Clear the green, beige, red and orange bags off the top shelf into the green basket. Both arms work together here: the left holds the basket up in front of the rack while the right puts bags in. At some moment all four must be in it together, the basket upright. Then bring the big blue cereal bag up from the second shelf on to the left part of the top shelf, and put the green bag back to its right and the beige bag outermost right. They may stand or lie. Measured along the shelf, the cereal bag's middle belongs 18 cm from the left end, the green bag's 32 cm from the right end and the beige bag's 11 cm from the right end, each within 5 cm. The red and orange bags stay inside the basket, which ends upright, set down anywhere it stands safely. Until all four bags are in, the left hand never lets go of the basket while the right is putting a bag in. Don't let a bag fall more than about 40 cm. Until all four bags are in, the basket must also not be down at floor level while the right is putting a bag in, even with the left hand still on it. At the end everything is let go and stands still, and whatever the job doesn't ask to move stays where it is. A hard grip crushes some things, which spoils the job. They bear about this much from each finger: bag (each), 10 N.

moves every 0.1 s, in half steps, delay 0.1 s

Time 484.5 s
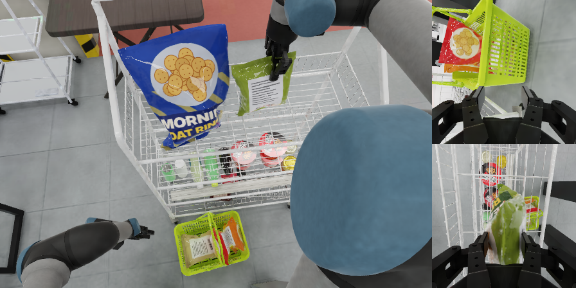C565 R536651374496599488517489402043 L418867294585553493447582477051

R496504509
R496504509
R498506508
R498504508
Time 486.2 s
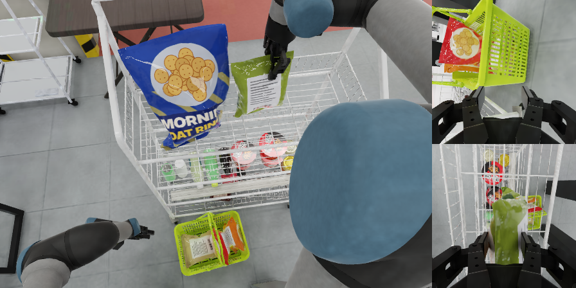C565 R535653376495599489517490402043 L418867294585553493447582477051

R499512496
R499510496
R501510496
R501512496
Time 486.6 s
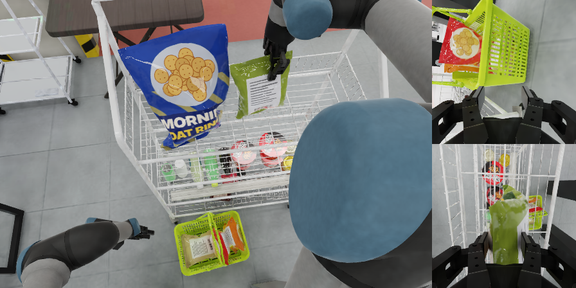C565 R535654376495599489517490402043 L418867294585553493447582477051

R501514494
R501514494
R502514492
R501514494
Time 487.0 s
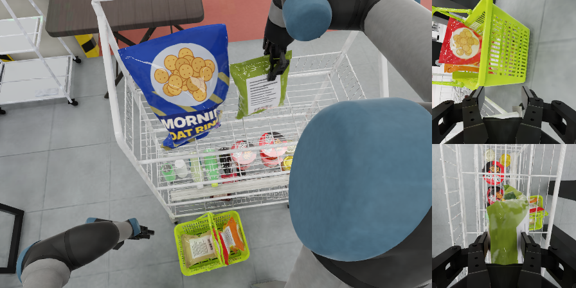C565 R535654377495599490517491402043 L418867294585553493447582477051

R502516492
R500516492
R500516492
R502518492
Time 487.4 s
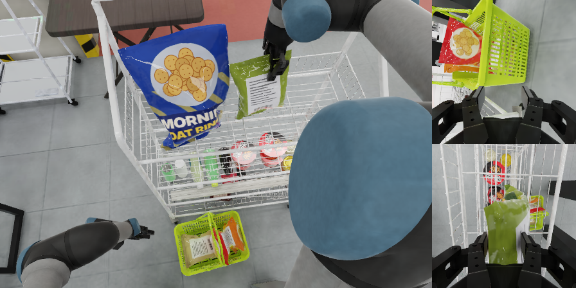C565 R535655377495599490517491402043 L418867294585553493447582477051

R502518490
R500516490
R501516488
R503514488
